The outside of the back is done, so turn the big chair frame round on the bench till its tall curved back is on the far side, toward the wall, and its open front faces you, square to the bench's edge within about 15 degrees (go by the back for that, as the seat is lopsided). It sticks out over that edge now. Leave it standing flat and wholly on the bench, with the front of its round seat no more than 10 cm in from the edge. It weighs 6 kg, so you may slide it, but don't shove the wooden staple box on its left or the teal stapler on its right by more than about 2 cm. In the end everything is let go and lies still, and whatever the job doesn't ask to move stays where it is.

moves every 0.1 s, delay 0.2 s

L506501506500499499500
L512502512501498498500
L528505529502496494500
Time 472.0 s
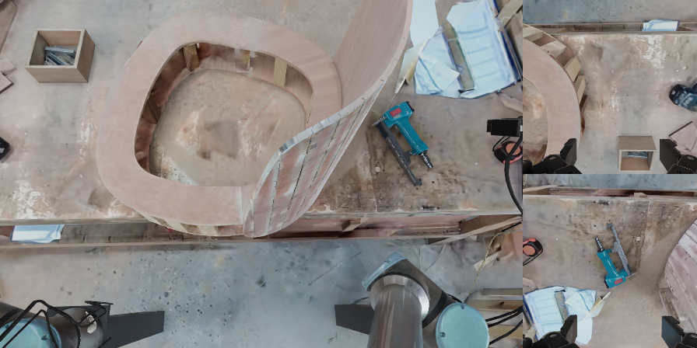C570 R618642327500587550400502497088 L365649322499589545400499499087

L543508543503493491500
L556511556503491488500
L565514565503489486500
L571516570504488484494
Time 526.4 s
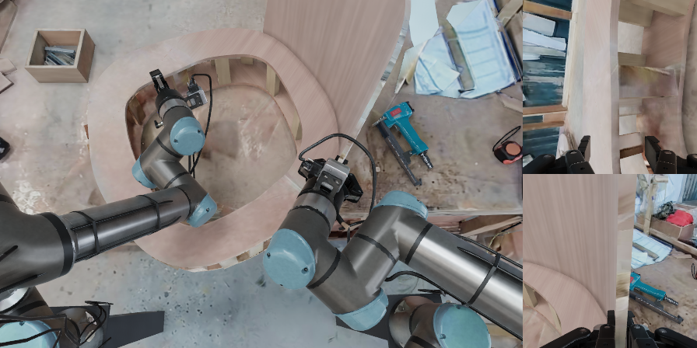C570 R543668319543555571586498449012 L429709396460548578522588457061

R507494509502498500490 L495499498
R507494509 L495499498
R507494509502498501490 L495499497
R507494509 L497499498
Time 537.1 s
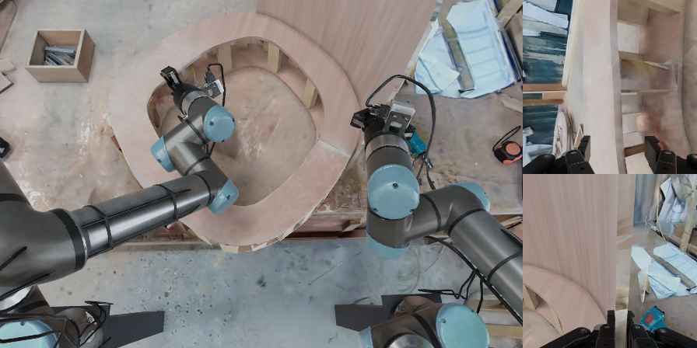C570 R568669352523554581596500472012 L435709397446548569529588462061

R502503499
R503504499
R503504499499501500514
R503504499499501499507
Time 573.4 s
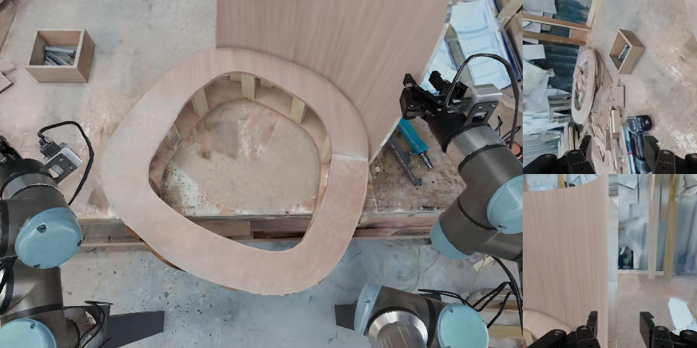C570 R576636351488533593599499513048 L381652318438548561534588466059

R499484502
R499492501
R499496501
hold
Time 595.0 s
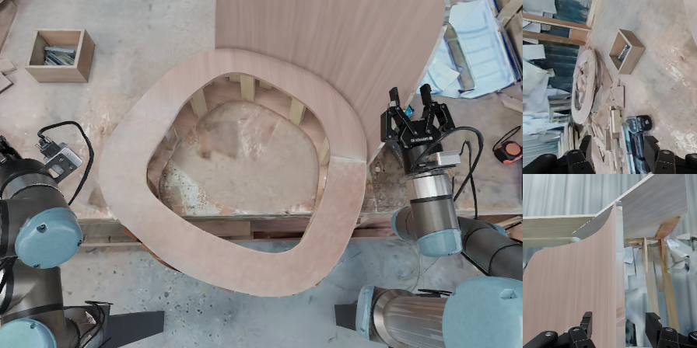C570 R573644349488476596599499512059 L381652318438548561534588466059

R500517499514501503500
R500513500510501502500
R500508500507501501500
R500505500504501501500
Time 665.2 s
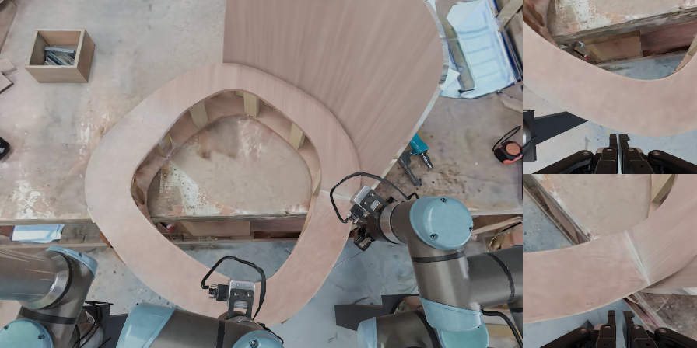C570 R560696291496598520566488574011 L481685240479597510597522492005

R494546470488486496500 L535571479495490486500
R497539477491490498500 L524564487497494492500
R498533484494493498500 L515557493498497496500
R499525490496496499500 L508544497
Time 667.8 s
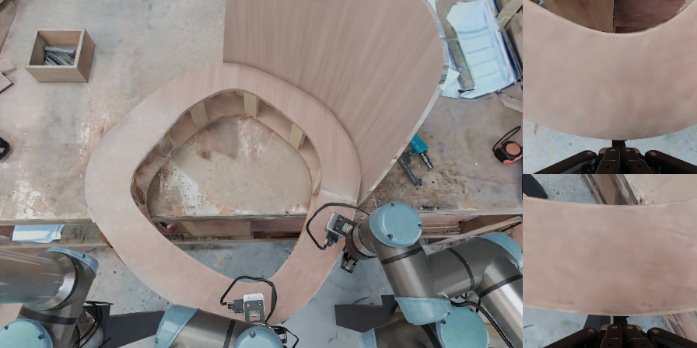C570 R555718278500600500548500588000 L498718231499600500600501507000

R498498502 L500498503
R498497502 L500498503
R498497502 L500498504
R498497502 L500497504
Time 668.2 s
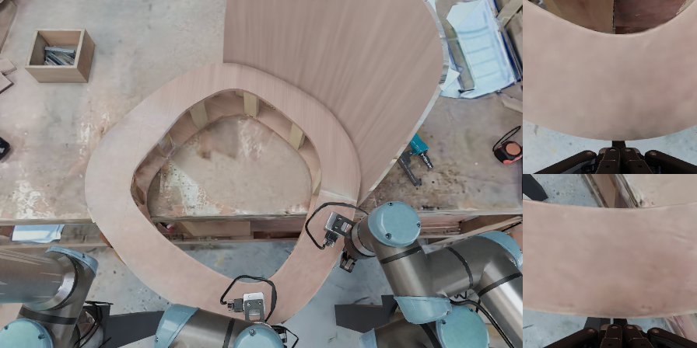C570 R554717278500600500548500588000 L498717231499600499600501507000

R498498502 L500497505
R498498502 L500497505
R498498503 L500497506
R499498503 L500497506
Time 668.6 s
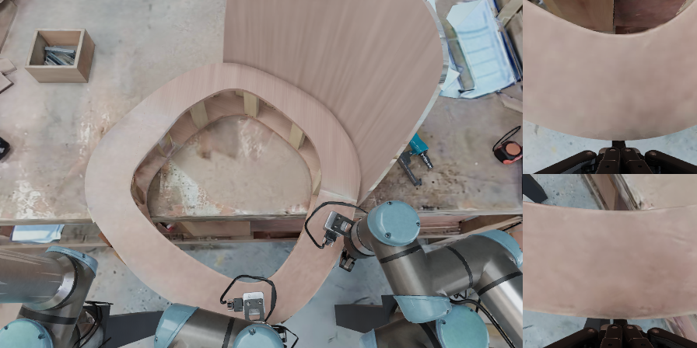C570 R554717278500600500548500588000 L498717231499600499600501506000

R499498504 L500497506
R499498504 L499497507
R498498505 L499497507
R498498506 L499497508
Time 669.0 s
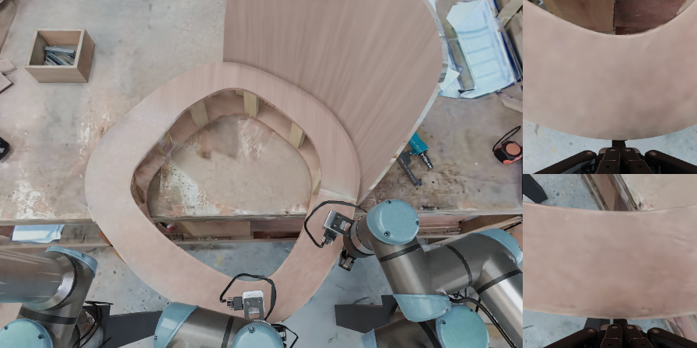C570 R554717279500600500548500588000 L498717232499600499600501506000

R497498507 L498498509
R497498508 L498498510
R497498508 L497499510
R497498508 L497499511
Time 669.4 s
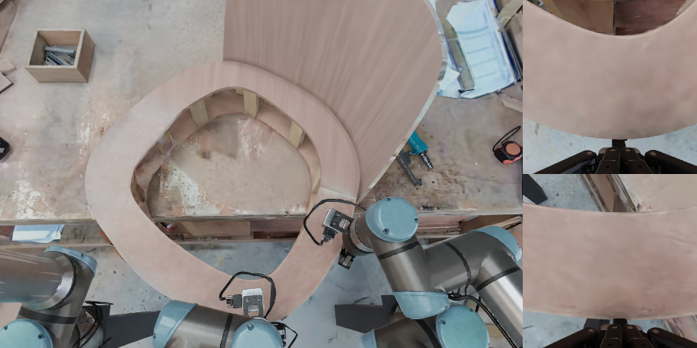C570 R553717280500600500548500588000 L497716233499600499600501506000

R497498509 L497499511
R497498509 L497500511
R496498510 L497500511
R496498510 L496500512
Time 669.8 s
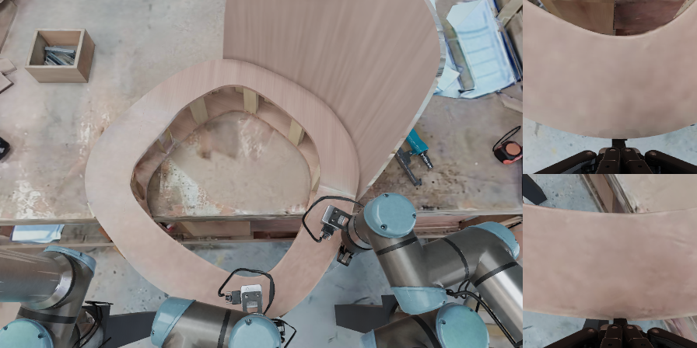C570 R553716282501600499548500588000 L497716235500600499600501506000

R496498510 L496500512
R496498510 L496500511
R496498510 L496499511
R496498510 L497499511
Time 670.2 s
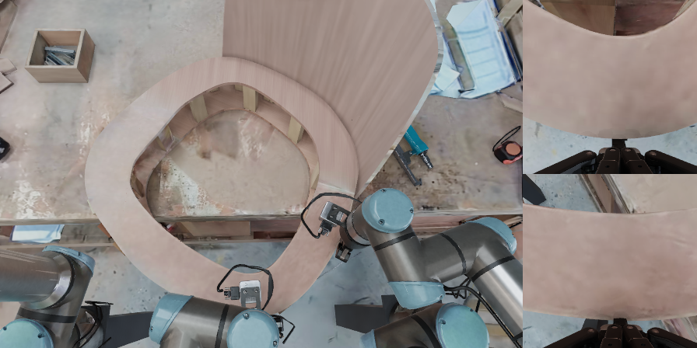C570 R552716283501600499548500588000 L496716236500600499600501507000

R496498510 L497499511
R496498510 L497499511
R496498510 L497499511
R496498510 L496500511
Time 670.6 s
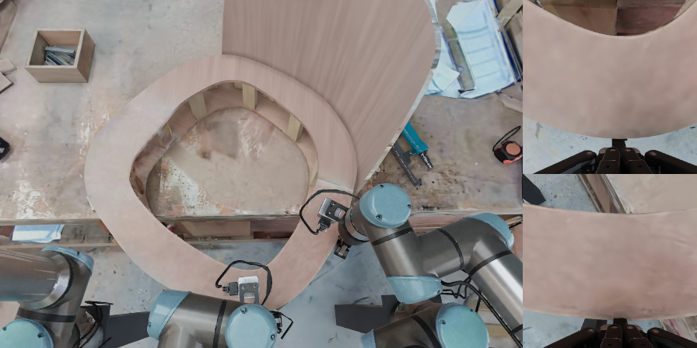C570 R552716286501600499548500588000 L495716239499600499600501507000

R496498510 L496500511
R496498510 L496500511
R496498510 L496500511
R496498510 L497500511
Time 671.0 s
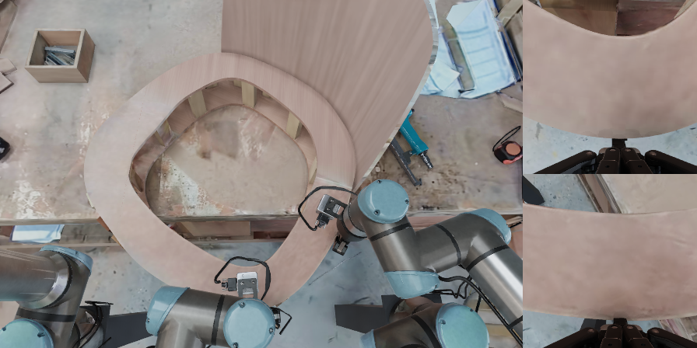C570 R551716287501600499548500588000 L495716241500600499600501507000

R496498510 L497499511
R496498510 L497499511
R496498510 L497499511
R496498510 L496499511
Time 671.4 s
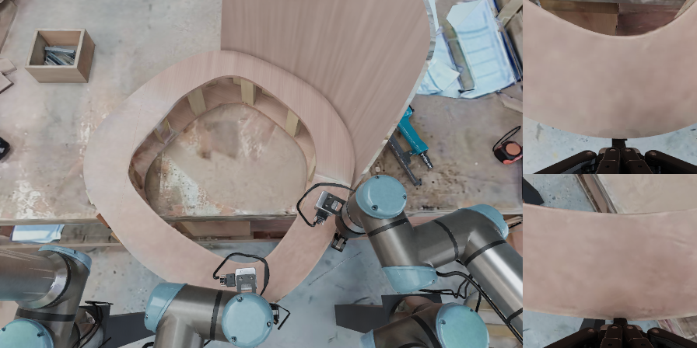C570 R550716289501600499548500588000 L494716242499600499600501507000

R495498510 L496499511
R495498510 L496499511
R495498510 L496500511
R496498510 L497500511
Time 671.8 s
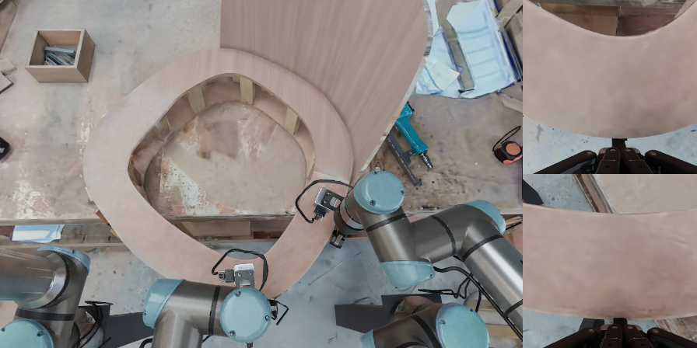C570 R550716291501600499548500588000 L493716245499600499600501507000

R496498510 L497500511
R496498510 L497499510
R496498510 L497499510
R496498511 L497499511
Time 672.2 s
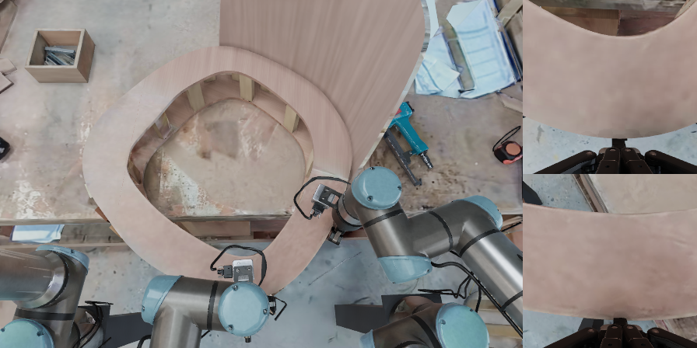C570 R549716293501600499548500588000 L493716247499600499600501507000

R496498511 L497499511
R496498511 L497499511
R496498511 L496499511
R496498510 L496499510
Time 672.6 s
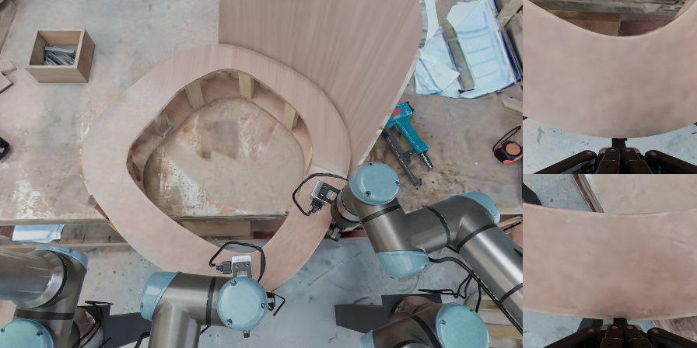C570 R548716295501600499548500588000 L492716248499600499600501507000

R496498510 L496499510
R496498510 L497500510
R496498510 L497500510
R496498510 L497500510
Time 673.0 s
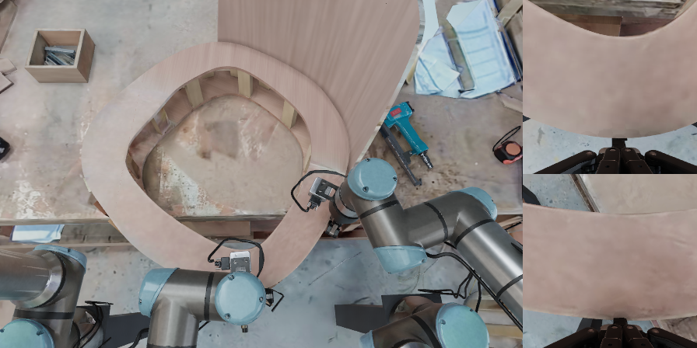C570 R547716297501600499548500588000 L491716250499600499600501507000

R496498509 L497500509
R496498508 L497499508
R497498508 L497499508
R497498507 L498499507
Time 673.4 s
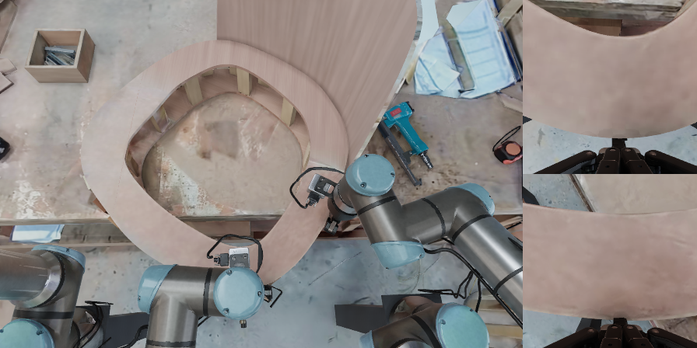C570 R547716299501600499548500588000 L491716252499600499600501507000

R497498506 L498499506
R497498506 L498499506
R497498506 L498500506
R497498506 L498500506
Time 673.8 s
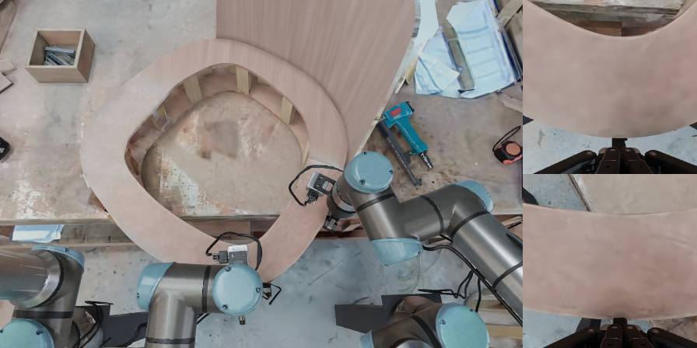C570 R546716300501600499548500588000 L490716253499600499600501507000

R497498506 L498500506
R498498505 L499500505
R498498505 L499500505
R498498505 L499499505
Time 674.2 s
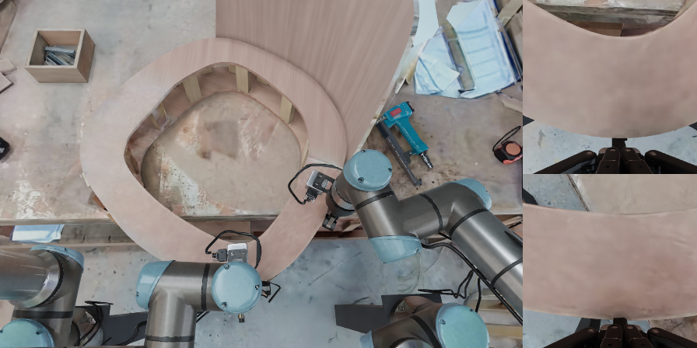C570 R546716301501600499548500588000 L490716254499600499600501507000

R498498505 L499499506
R498498505 L498499506
R498498506 L498499506
R498498506 L498499506
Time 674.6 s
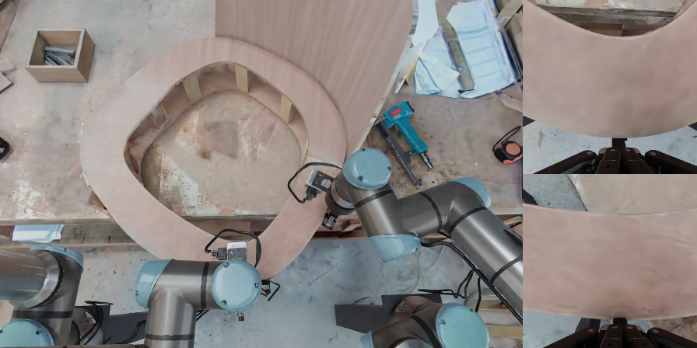C570 R546716302501600499548500588000 L490716255499600499600501507000

R498498505 L499499505
R498498505 L499499505
R498498504 L499500505
R498498504 L499500504
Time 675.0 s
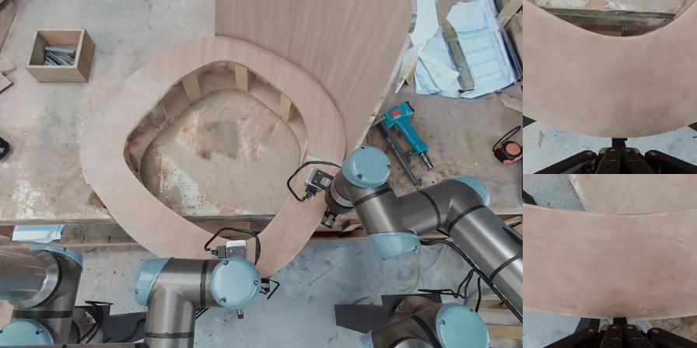C570 R545716303501600499548500588000 L489716256499600499600501507000

R498498503 L499500504
R499498503 L499500503
R499498502 L500500503
R499498502 L500500502
R499498502 L500500502
R499498502 L500500502
R499498502 L500500502
R499498502 L500500502
R499498502 L500500502
R499498502 L500500502
R499498502 L500500502
R499498502 L500500502
R499498502 L499500503
R498498503 L499500504
R498498504 L498499505
R497498506 L498499506
R497498507 L497499508
R496498508 L497499509
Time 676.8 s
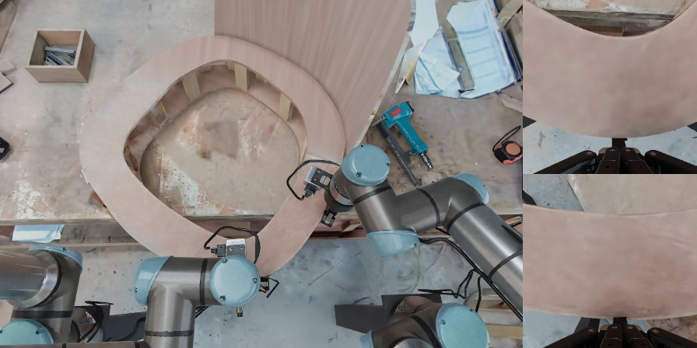C570 R545716303501600499548500588000 L489716257500600499600501507000

R496498510 L496499510
R495499511 L496499511
R495499511 L496500512
R495498512 L496500512
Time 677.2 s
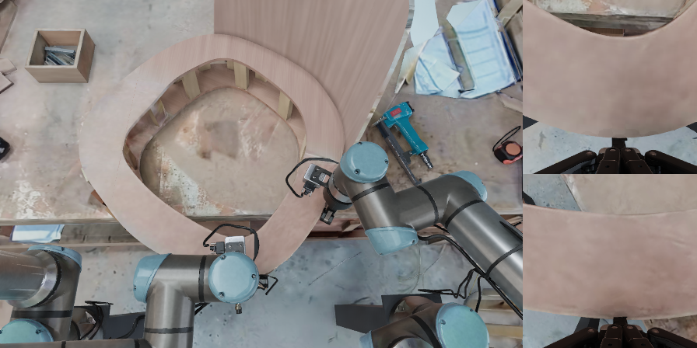C570 R545716305501600499548500588000 L489716258499600499600501507000

R500500500 L500500500
L500500500500500500500
L502500494
L502500494
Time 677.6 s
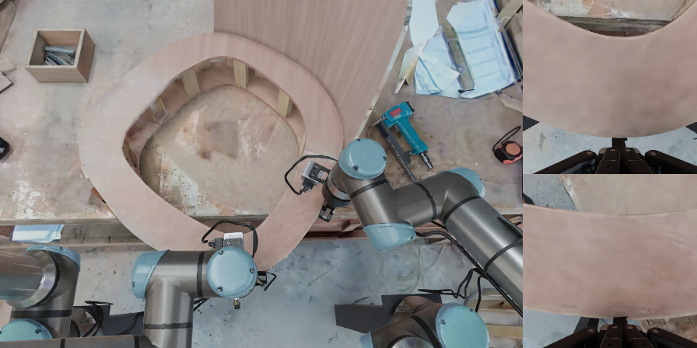C570 R544716306501600499548500588000 L488716259500600499600501507000

L502500494
L502500495
L501500497
hold
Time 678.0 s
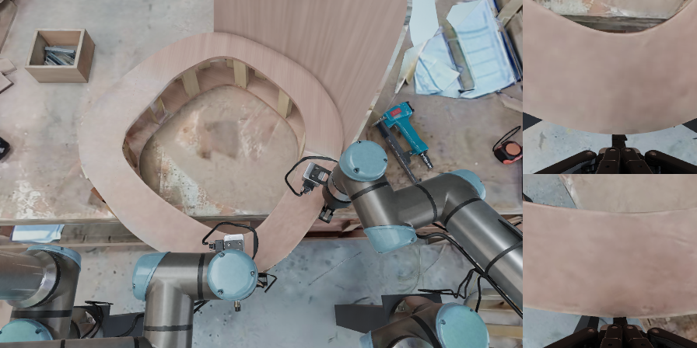C570 R544716306500600500548500588000 L488716258499600499600501507000

hold
hold
hold
hold
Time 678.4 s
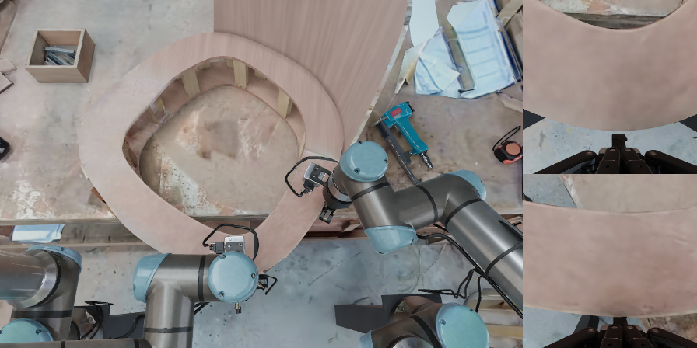C570 R544716306500600500548500588000 L488716258499600499600501506000

R499503501 L500503502
R500506501 L500506502
R500509501 L500509503
R500512500 L499512504
R500510499 L499510503
R500508499 L499508503
R500505499 L499505502
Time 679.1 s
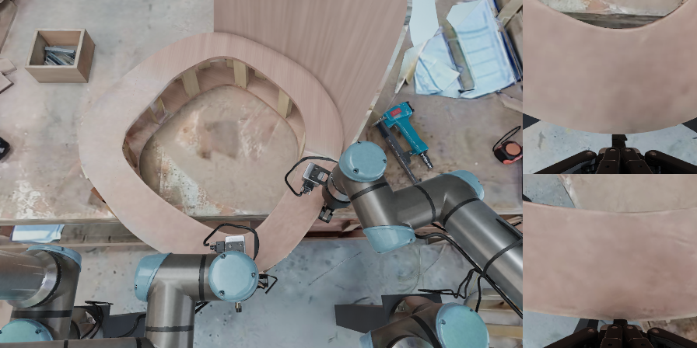C570 R544717306500600500548500588000 L489717258500600499600500506000

R500503499 L499503501
R500502499 L499502501
hold
hold
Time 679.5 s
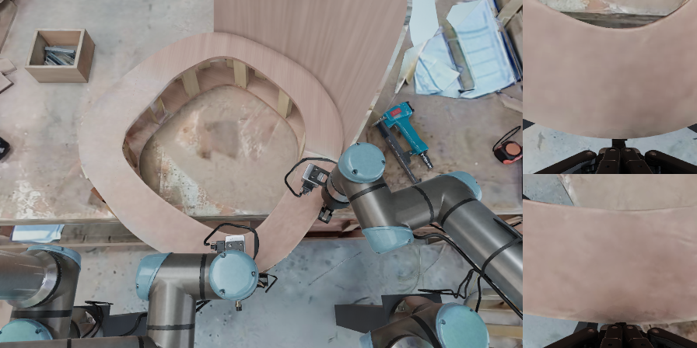C570 R544719306500600500548500588000 L489719259500600499600500506000

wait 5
R499500501 L500500501
hold
hold
R499499502 L500499501
R499498503 L500499502
R499498503 L500499502
R499498503 L500498502
R498498503 L500498502
R498498503 L500498502
R498498504 L499498503
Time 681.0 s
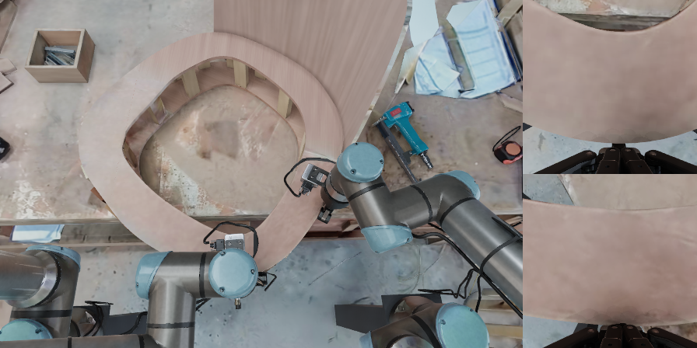C570 R544719306501600499548500588000 L488719259499600499600501506000

R497498504 L499498504
R497498505 L499498505
R497498506 L499498506
R497498507 L499498507
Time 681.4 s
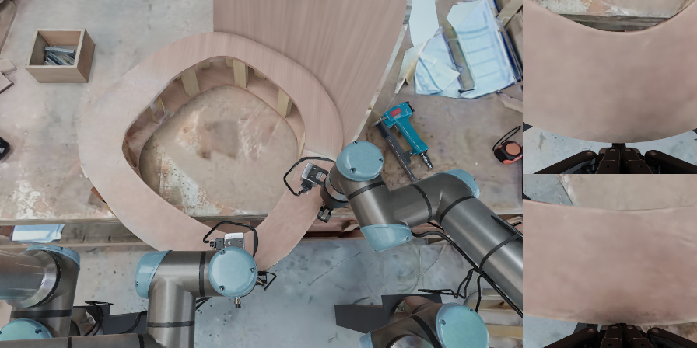C570 R544719307501600499548500588000 L488719260499600499600501506000

R497498508 L498498507
R497498509 L498498508
R497498509 L498498509
R497498509 L498498509
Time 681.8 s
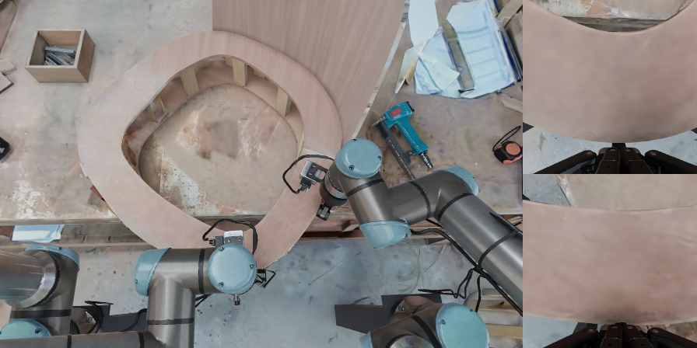C570 R543719308501600499548500588000 L488719261499600499600501506000

R497498510 L498498510
R497498510 L498497510
R497498510 L498497510
R497498510 L498497510
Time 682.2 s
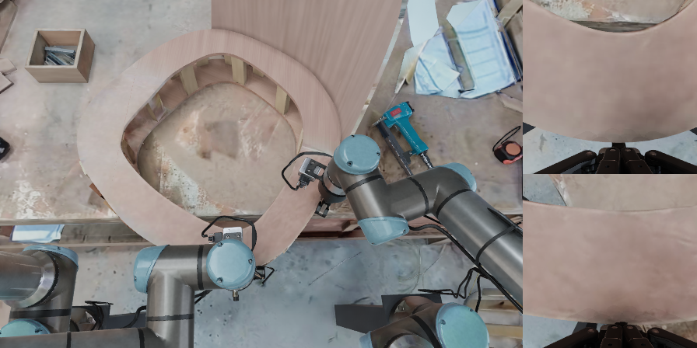C570 R543719310501600499548500588000 L487718263499600499600501506000

R497498510 L498498510
R497498510 L498498510
R497498510 L498498510
R497498509 L498498510
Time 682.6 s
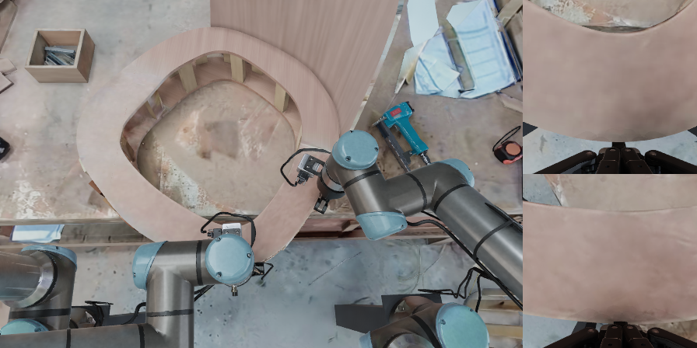C570 R542718312501600499548500588000 L487718265499600499600501506000

R497498509 L498498510
R497498509 L498498510
R497498509 L498498510
R497498510 L498498510
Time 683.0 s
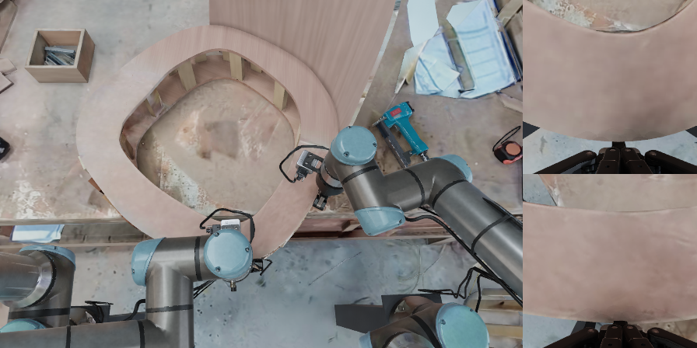C570 R542718314501600500548500588000 L486718267499600499600501506000

R497499510 L498498510
R497499510 L498498510
R497498510 L497498510
R497498510 L497498510
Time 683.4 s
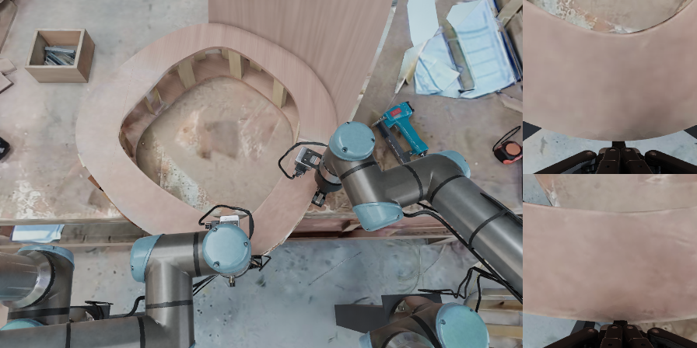C570 R541718316501600500548500588000 L485718269499600499600501506000

R497498509 L497498510
R497498509 L498498510
R497498509 L498498510
R497498510 L498498511
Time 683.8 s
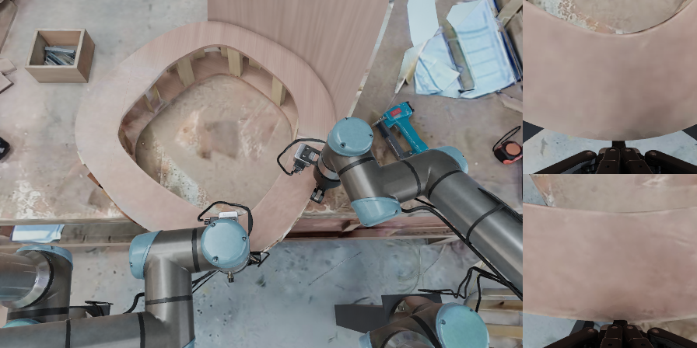C570 R540718318501600500548500588000 L485717271499600499600501506000

R497498510 L498498511
R497499510 L498498511
R497499509 L498498511
R497499509 L498498510
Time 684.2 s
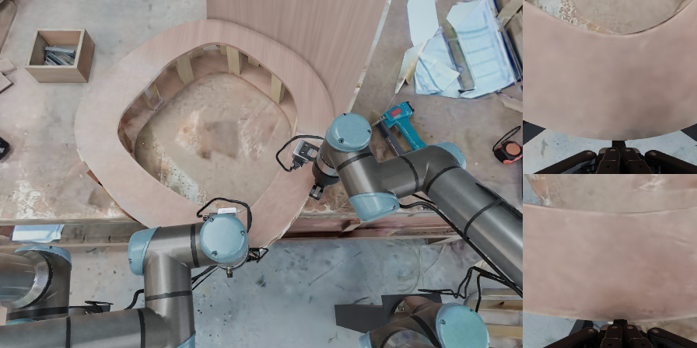C570 R540717320501600500548500588000 L484717273499600499600501506000

R497499509 L498498510
R497498509 L498498510
R497498509 L498498510
R497498509 L498498511
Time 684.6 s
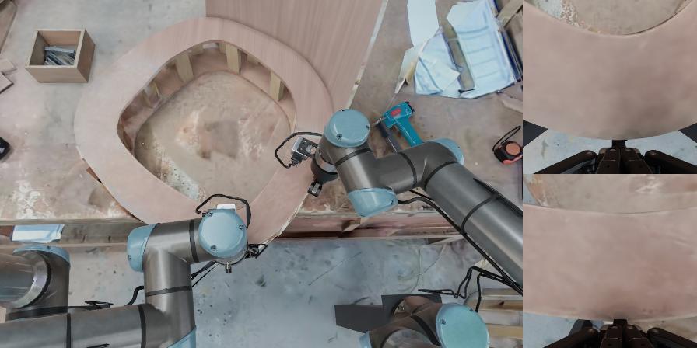C570 R539717322501600500548500588000 L484717275499600499600501506000

R498498510 L498498511
R498498510 L497498511
R498499510 L497498511
R497499509 L497499510
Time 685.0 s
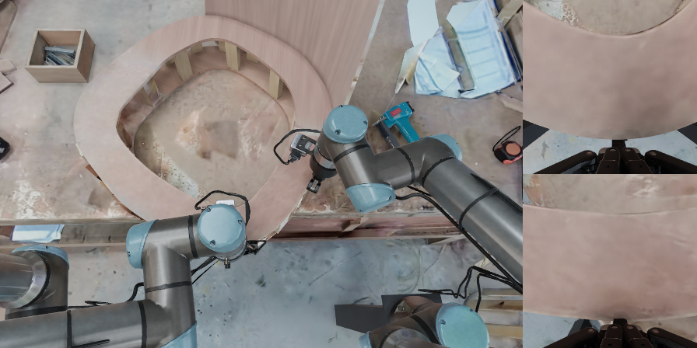C570 R538717324501600500548500588000 L483717277499600498600501506000

R497499509 L497499510
R497498509 L498499510
R497498509 L498499510
R497498509 L498498511
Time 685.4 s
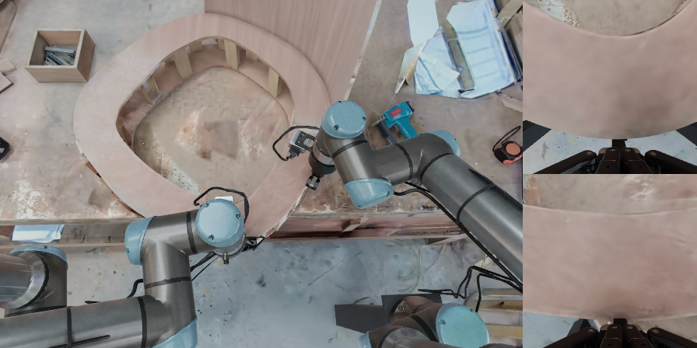C570 R538717326501600500548500588000 L482716279499600499600501506000

R497498510 L498498511
R497498510 L498498511
R497499509 L498498511
R498498509 L498498510
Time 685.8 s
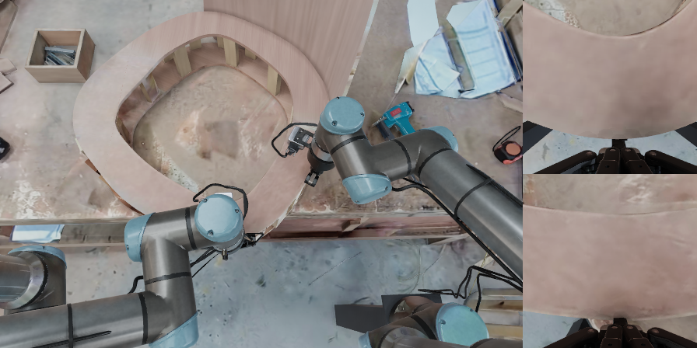C570 R537716328501600500548500588000 L482716281499600498600501506000

R498499509 L498498510
R497499509 L497498510
R497499509 L497498511
R497499509 L497498511
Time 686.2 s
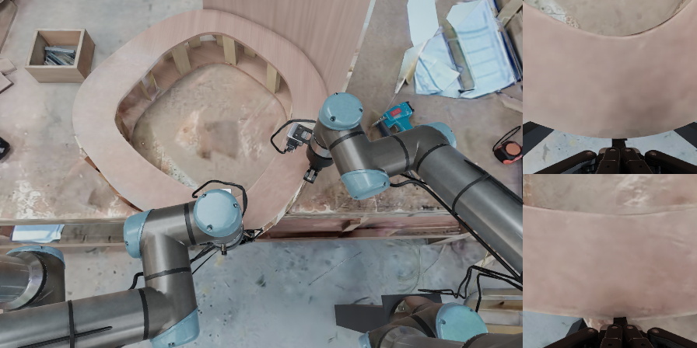C570 R537716330501600500548500588000 L481716283499600498600501506000

R497498509 L498498511
R497498509 L498498511
R497498509 L498498511
R498498509 L498498511
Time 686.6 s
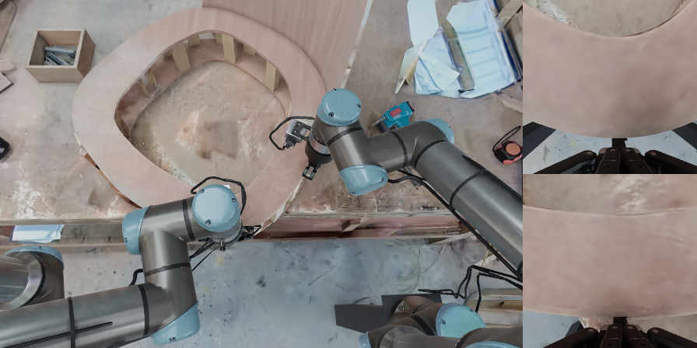C570 R536716332501600500548500588000 L481716285499600498600501506000

R498499509 L498498511
R498499509 L498498510
R498499508 L498498510
R498499507 L498498509
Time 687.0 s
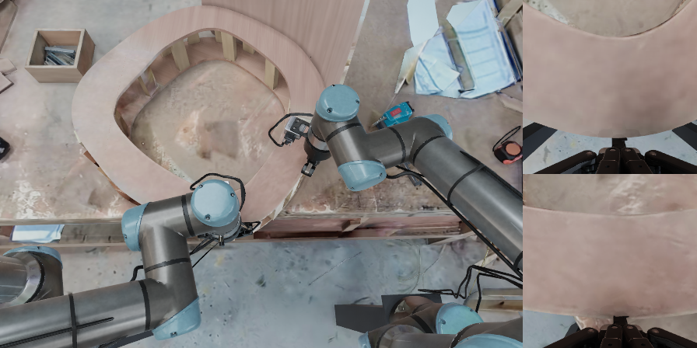C570 R535716334501600500548500588000 L480715287499600498600501506000

R498499506 L498498508
R498499504 L499499506
R499499503 L499499504
R499499502 L499500503
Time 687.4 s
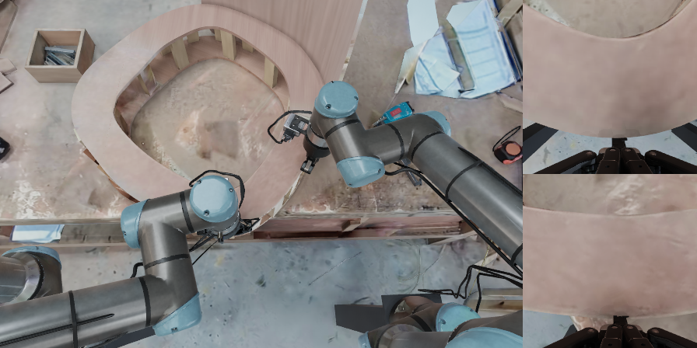C570 R535715336501600500548500588000 L480715288500600498600501506000

L500500503
L500500502
L500500502
L500500502
R500500500 L500500500
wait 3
R502495499 L500492499500500500514
R505490497 L500485498
R511477492500501500500 L498466499501502503512
